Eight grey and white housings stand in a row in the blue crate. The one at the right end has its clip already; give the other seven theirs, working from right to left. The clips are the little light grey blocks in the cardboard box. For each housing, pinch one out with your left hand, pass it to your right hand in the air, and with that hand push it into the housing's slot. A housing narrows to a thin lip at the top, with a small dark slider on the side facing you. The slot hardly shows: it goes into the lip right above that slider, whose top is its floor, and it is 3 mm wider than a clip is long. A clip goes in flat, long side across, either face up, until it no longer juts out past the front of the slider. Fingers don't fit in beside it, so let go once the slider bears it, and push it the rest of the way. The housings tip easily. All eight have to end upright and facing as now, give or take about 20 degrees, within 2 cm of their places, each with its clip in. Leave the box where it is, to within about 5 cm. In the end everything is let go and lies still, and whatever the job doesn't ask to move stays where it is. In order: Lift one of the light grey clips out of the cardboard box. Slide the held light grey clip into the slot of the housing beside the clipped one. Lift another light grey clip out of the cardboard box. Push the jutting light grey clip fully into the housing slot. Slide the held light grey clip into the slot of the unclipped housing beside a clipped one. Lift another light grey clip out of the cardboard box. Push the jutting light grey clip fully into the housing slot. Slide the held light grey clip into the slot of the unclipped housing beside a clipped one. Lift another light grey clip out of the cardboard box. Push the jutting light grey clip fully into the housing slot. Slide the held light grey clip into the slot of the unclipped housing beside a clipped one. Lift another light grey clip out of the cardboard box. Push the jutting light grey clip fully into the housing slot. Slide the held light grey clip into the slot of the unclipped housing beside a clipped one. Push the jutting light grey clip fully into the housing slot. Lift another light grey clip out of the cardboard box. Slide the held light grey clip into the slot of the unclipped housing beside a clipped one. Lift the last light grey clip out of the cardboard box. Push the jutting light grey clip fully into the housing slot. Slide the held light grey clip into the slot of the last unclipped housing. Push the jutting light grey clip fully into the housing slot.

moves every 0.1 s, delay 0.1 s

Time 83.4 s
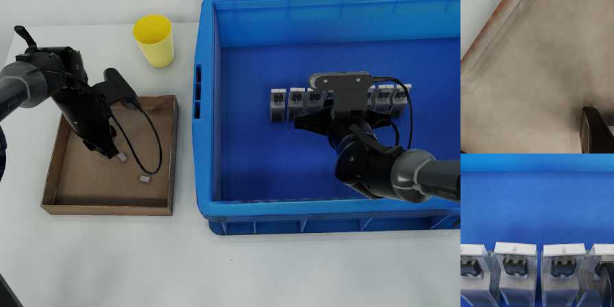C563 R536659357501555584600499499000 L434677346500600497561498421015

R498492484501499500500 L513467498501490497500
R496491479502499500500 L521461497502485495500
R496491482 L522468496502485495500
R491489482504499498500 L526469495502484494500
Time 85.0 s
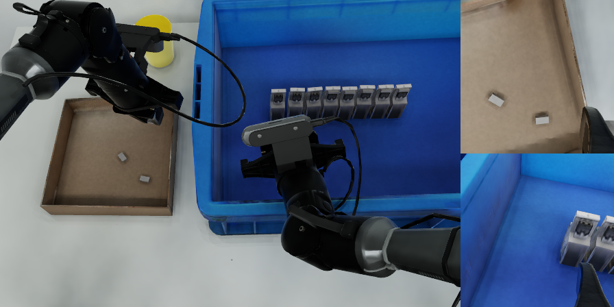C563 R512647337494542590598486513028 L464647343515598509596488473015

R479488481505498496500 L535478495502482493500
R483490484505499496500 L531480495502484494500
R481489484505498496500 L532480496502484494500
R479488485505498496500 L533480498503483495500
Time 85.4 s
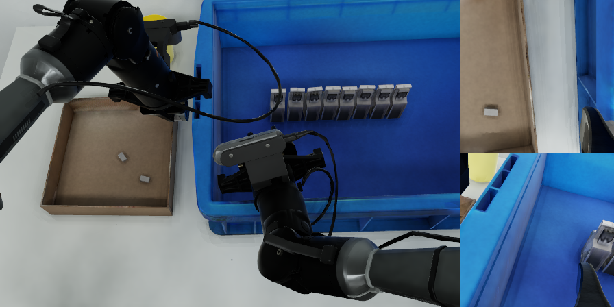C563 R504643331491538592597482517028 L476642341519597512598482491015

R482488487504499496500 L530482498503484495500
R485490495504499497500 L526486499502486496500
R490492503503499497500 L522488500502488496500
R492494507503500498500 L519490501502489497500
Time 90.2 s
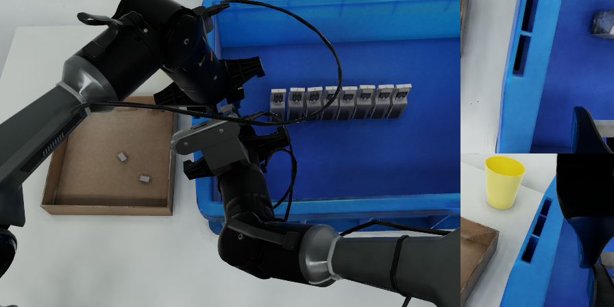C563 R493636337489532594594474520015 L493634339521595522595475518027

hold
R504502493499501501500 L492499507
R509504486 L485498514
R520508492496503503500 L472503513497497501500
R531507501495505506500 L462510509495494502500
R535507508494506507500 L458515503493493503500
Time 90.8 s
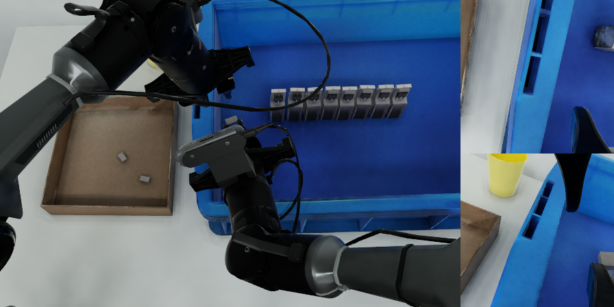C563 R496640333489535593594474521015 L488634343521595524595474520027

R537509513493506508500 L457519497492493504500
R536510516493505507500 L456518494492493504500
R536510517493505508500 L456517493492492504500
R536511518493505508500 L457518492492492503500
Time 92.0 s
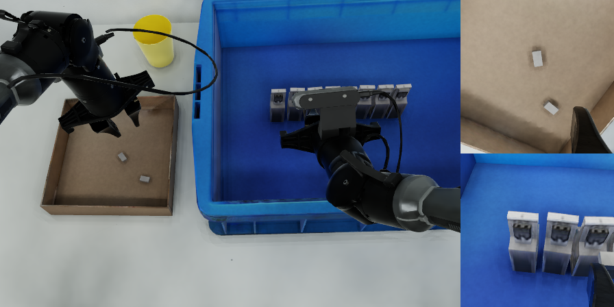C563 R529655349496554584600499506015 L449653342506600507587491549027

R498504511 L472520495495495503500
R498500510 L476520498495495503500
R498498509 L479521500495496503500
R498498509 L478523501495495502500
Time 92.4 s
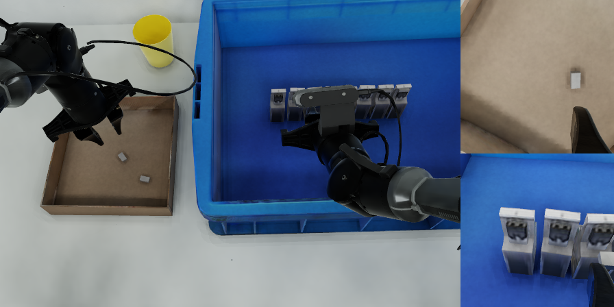C563 R529658351495555583600499507015 L441658342503600503584496555027

R499498508 L480520500496496502500
R499498507 L483517499496497502500
R499497507 L485514498497497502500
R499496506 L489511497497498501500
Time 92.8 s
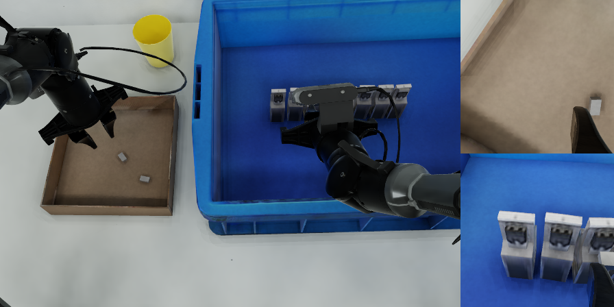C563 R529659352495555583600499507015 L436664344501600500581499559027

R499496505 L492510497
R500496505 L494511496
R500496504 L496512496
R499496504 L496513495
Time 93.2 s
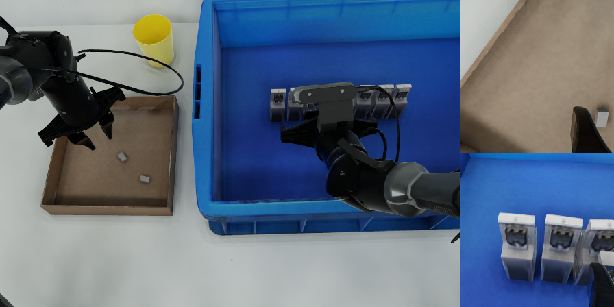C563 R529659353495555583600499507015 L434667344501600499580500560027

R499497503 L496513495
R500498502 L496510495
L496507495
L496505495
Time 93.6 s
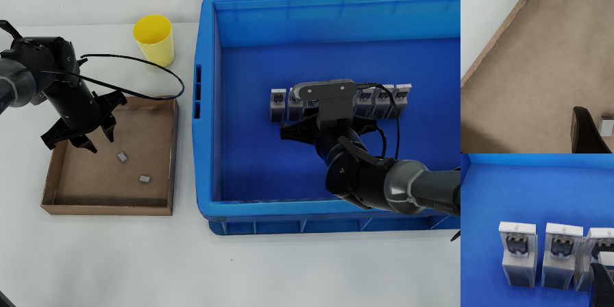C563 R528658353495554584600500506015 L434669344500600499580500560027

L496504495
L497503496
L498502497
L499501498
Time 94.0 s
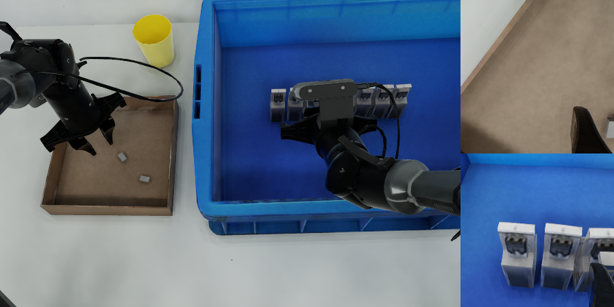C563 R529658354495554584600500506015 L434670344500600498580501560027

hold
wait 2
R500500502 L500497500500508501500
R500501504 L500494499500517501500
R499501504 L501492499500523500500
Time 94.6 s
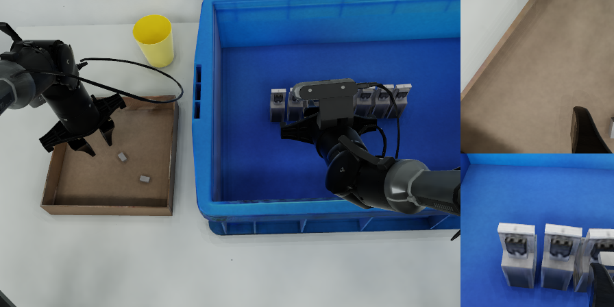C563 R529658354495554584600500506015 L433670343500600498583501556027

R499501503 L503490499500525500500
R499501503 L504488498500525500500
R500501503 L505486498501525499500
R500501504 L506486498501526499500
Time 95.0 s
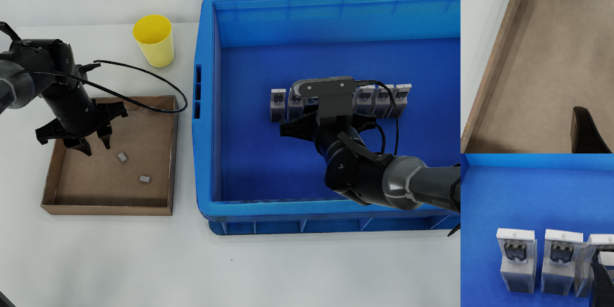C563 R529658355495554584600500506015 L433669342499600497595502532027

R499502504 L507487497501526499500
R499503505 L508487497501525499500
R499503505 L509488496501525499500
R500502503 L510488495501526499500
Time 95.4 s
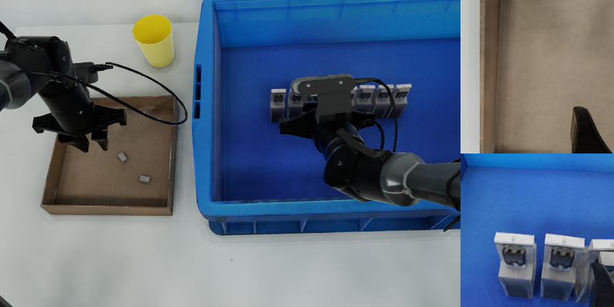C563 R528659356495554584600500506015 L433667342499600497600501504027

L510489494500526499500
L511490493500526499500
L511491493500526499500
L512493494500525499500
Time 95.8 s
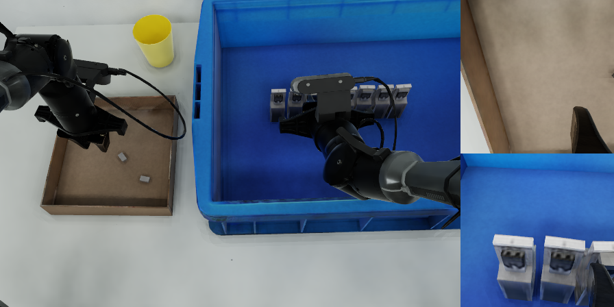C563 R528659357495554584600500506015 L434665341499600498597501475027

L513495495500525499500
L513497496499525499500
L512499497499526499500
L511501498500526498500
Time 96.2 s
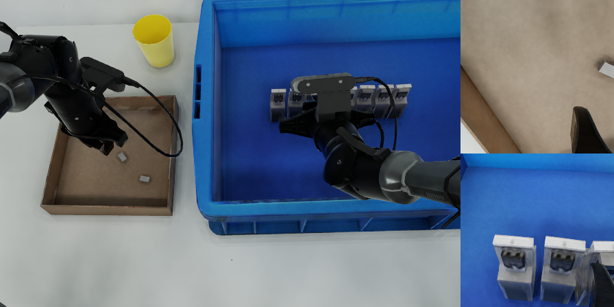C563 R528659357495554584600500506015 L437664340498600498586501449027

L511503499500526498500
L511506501499525498500
L512507503499524499500
L510505503500516499500
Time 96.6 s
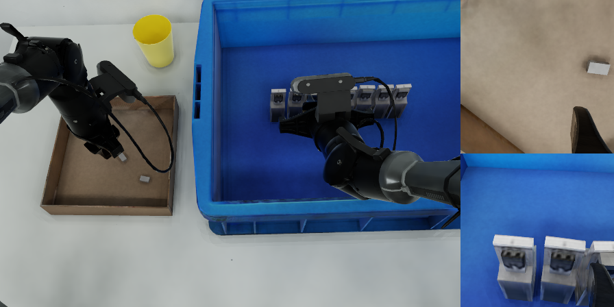C563 R528659357495554584600500506015 L438666339498600497568499427027

L509504504501508498500
L507505504502503498500
L506507503
L506508502
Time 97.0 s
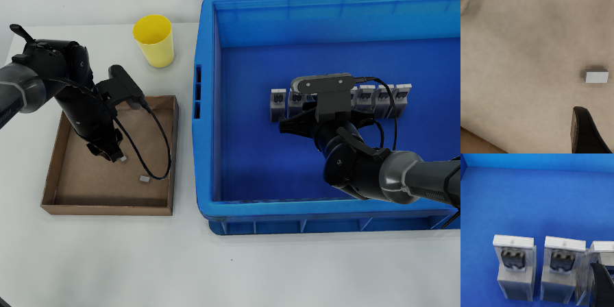C563 R528659357495554584600500506015 L439668340498600497560499420027

L506509500
L506506500
L506503500
L506501501
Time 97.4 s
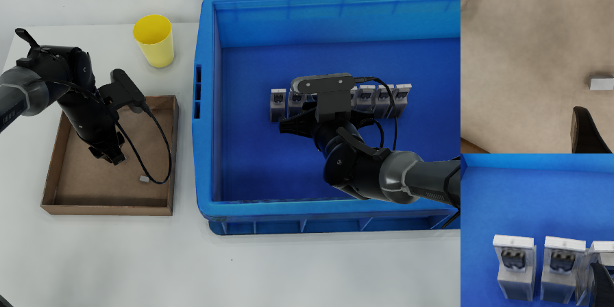C563 R528659357495554584600500506015 L439670340498600497559499420027

L506501500
L506500500
L505500500
L504500500
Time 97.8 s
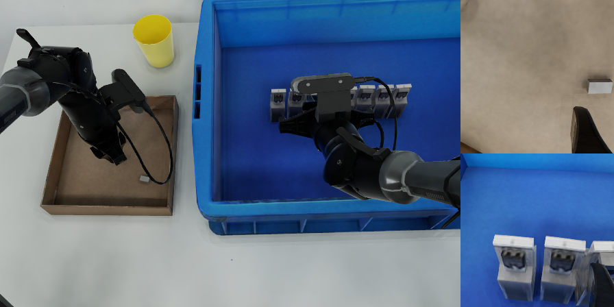C563 R528659357495554584600500506015 L440670340499600497560498420027

L502500500
hold
hold
hold
R500501500500500500514 L505507503500498500500
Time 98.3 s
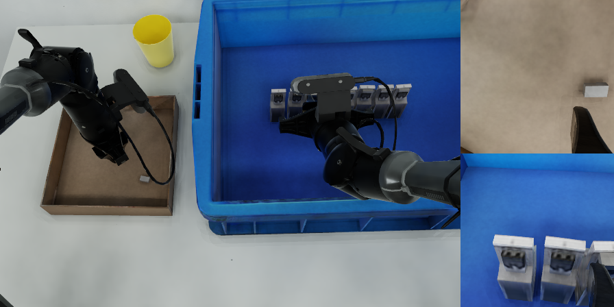C563 R528659357495554584600500506015 L440670340500600497559498420027

R500501500500500499510 L509512506500497500500
L508512506500497500500
R500498496 L505511505
R501497492 L503510505
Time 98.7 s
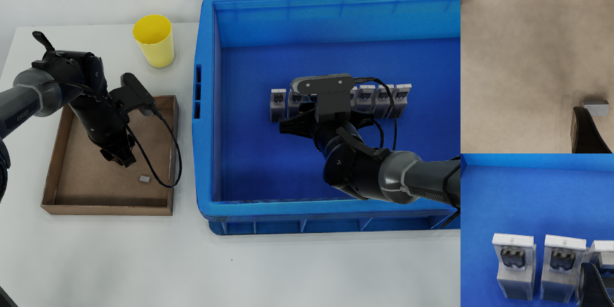C563 R528660357495555584600500506025 L442674341500600496560497420027

R501496492 L502508504
R501496493 L501507502
R501496494 L500506500
R502497496501500500475 L500504500
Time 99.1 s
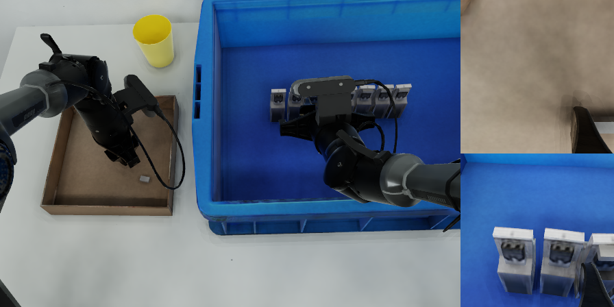C563 R529660355495555583600500506025 L443677342500600497560498420027

R502496498501501500475 L500502500
R501496502501501500490
R500496505
R499496505
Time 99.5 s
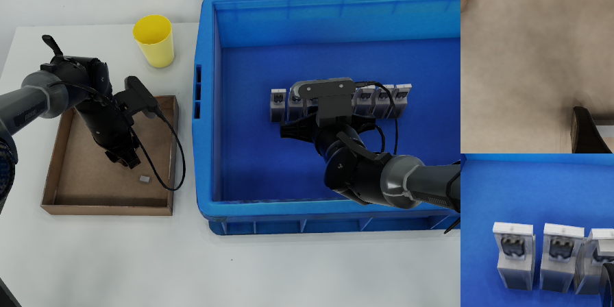C563 R529660355495555583600500506000 L443677342500600497561498420027

R499497506
R500500506
R500500505
R500500503
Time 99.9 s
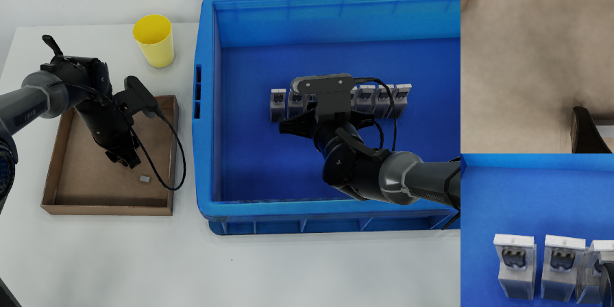C563 R528659357495555584600500505000 L443677342500600497561498421027

hold
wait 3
L500500500500500500494
L500500500500500500494
hold
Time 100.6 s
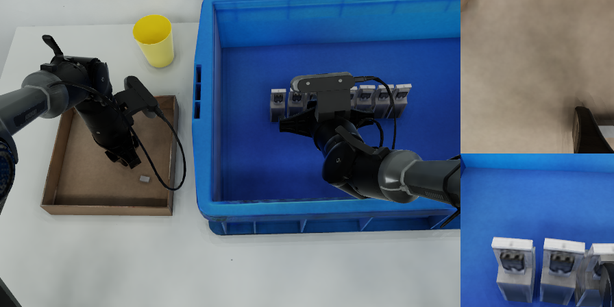C563 R528659357495555584600500505000 L443677342500600497561498421023

hold
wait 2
L500500500500500500491
L500500500500500500491
L500500500500500500495
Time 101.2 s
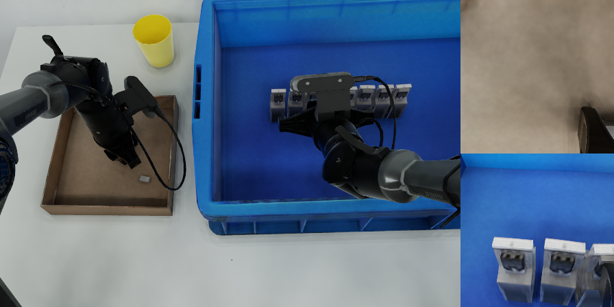C563 R528659357495555584600500506000 L443677342500600497561498421016

hold
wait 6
R500498496 L501489500500498500500
R500496491 L502477500500495499500
R498493485501499500500 L509465500501489497500
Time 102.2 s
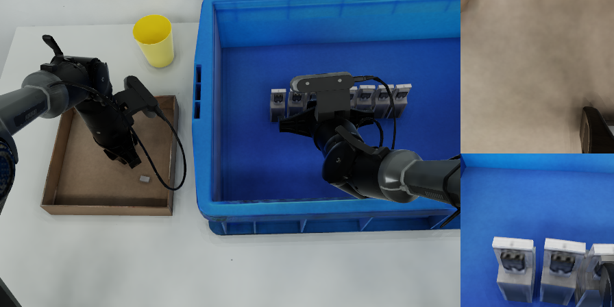C563 R528659357495555584600500506000 L443677342500600497562498421015

R498490480502499499500 L515456500502483495500
R499491484 L514465499502486495500
R494489483503500498500 L516466498502485495500
R488486479505499497500 L519464498501483494500
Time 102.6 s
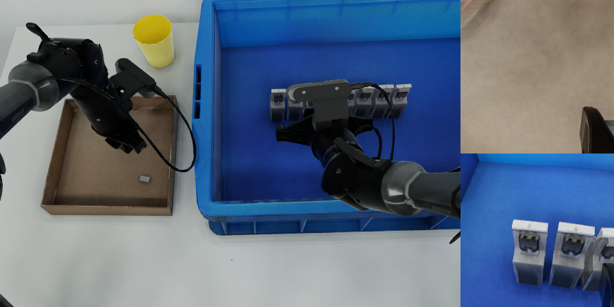C563 R526657352494554584600499508000 L447667342504600499574497432015

R491488482504500497500 L516469498501486495500
R488487481505499497529 L519468498502485495500
R485485479505499496529 L522466498502483495500
R489487483505500497519 L518471499502485496500
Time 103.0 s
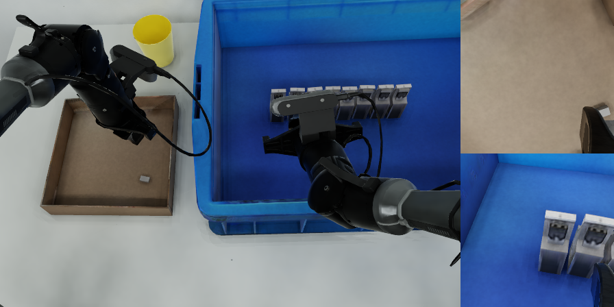C563 R521654347493551586599494511018 L453658341509600502584493446015

R486485482505499497500 L522470499502484495500
R483482481506499498500 L526469498502483494500
R487483485506500498500 L522474498501486495500
R485483483506500498500 L525474498502485495500
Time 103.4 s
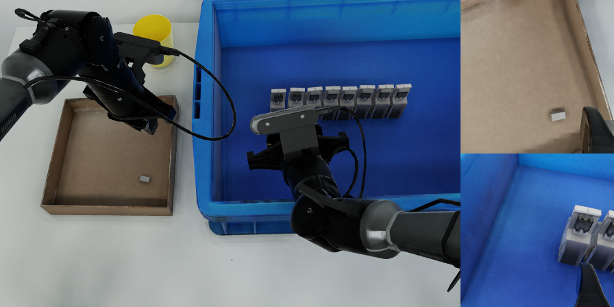C563 R515651342493548587598490514028 L460651341513599505591491460015

R482481480506499497500 L529474498502482494500
R487484485505500498500 L524477498502485495500
R485485483505499497500 L527477498502484495500
R483484481506499497500 L531477498502483495500
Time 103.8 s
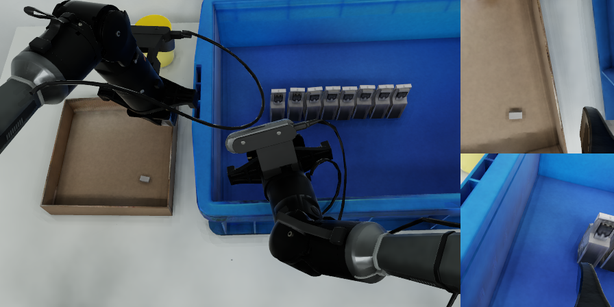C563 R507646335491543590597485517028 L470645341517598510597485479015

R488487485505500497500 L525480498502486496500
R485487484504499497500 L526481499503485496500
R483487485504499496500 L526482500503484496500
R485488487504500497500 L523483502503485496500
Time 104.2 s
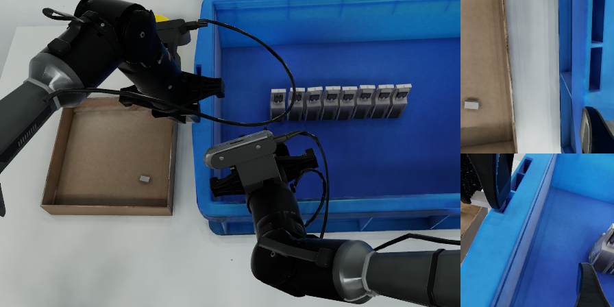C563 R501642330489539592596481519028 L480640339520597513598480496015

R488491495504500497500 L521484503503487496500
R492493503503500497500 L518487504503489497500
R494494508503500497500 L517489504503490498500
R496494508503500498500 L514491505503492498500
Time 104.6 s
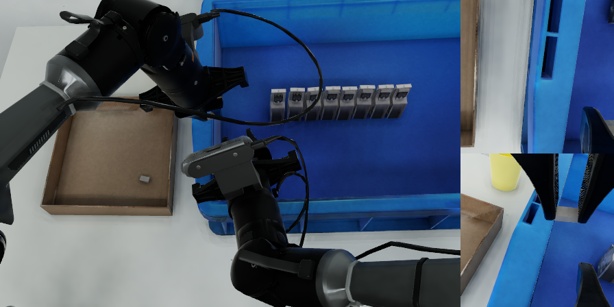C563 R495639329488536593595477521028 L488637338522596517597476510015

R497495507 L511492505503493499500
R497496506 L508492505503494499500
R498497505 L505493505503496499500
R498497506 L502494505503498500500
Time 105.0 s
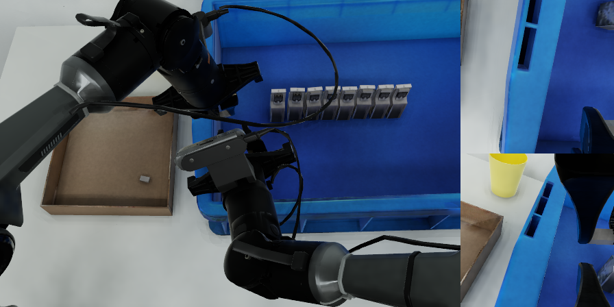C563 R494638331489535593595475521028 L492635338522596519595475518015

R498498507 L500495505503499500500
R498498508 L500495505503500501500
R498499506 L499495505503500501500
R498499503 L499495505
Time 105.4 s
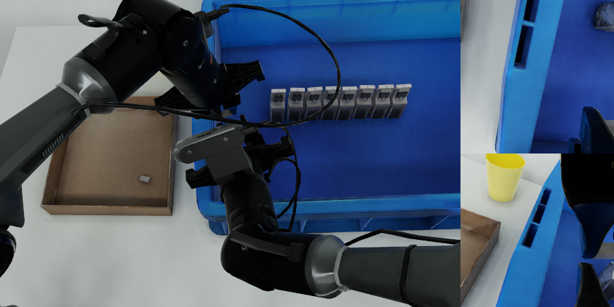C563 R494637333489534593595475520028 L493635338522595520595474519015

L499497504
L499498502
hold
hold
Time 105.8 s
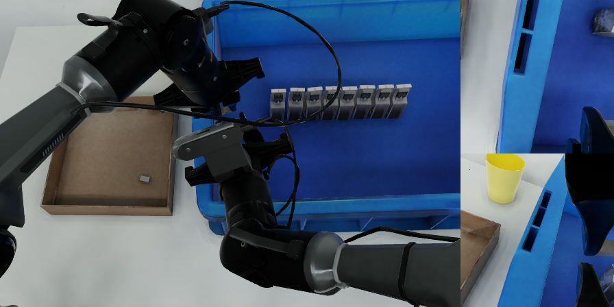C563 R494637334489534593595475520028 L492634339521595522595475518015

hold
R498500503
R497500506
R498501506
R498500505501500499495
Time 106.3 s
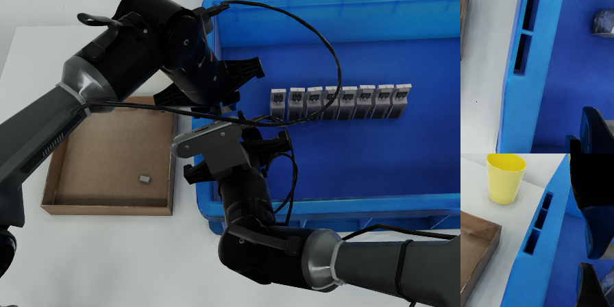C563 R493637335489534593595475520028 L492634339521595522595475518015

R499500504501500499495
R499499502
hold
hold
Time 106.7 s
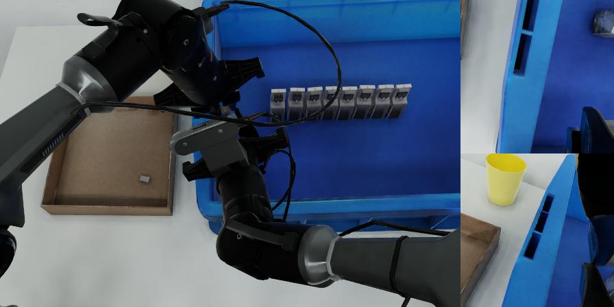C563 R492637336489534593594474520024 L492634339521595522595475518015

hold
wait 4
R501500500500500500488
R501500500500500500488
R501500500500500500494
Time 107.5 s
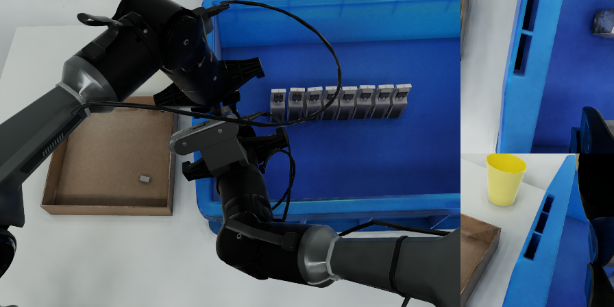C563 R492637336489534594594474520016 L492634339521595522595475518015

hold
hold
hold
R500500500500500500507
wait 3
L501500500500500499513
L501500500500500499513
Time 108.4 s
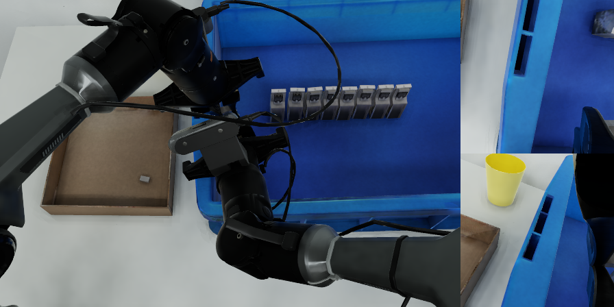C563 R493637336489534594594474520015 L492634339521595522595475518018

L500500500500500500507
hold
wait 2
R503502494499500501500 L492499507
R506504487498501501500 L484498514499501500500
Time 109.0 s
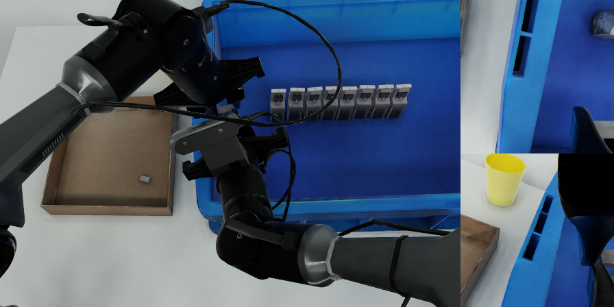C563 R493637336489534594594474520015 L492634339521595523595475518027

R513508490497504503500 L472503513498504502500
R520510496496506505500 L463510509497508505500
R525511502495508506500 L459517503495510507500
R530512510494510507500 L459521495494510507500
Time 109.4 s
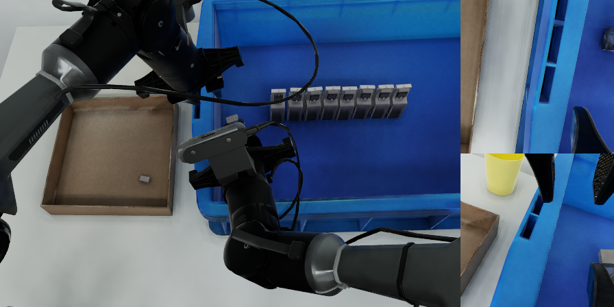C563 R496640334490536593595476519015 L484635344520595522596476514027

R532514515493511508500 L459523489493510507500
R532516517492511509500 L460524486493511507500
R522511511494507507500 L473516490495508505500
R521512510494507506500 L477518486495508505500
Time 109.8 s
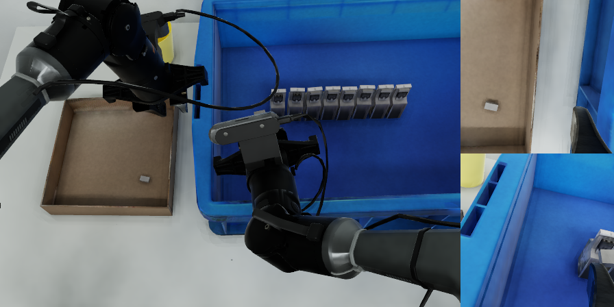C563 R506644338497542591598484510015 L471641343515598515599484504027

R523514512493508507500 L477522480494508505500
R528516516493509508500 L473527476493510507500
R521512511494507506500 L481520484495507505500
R518514512495507506500 L483520485497507505500
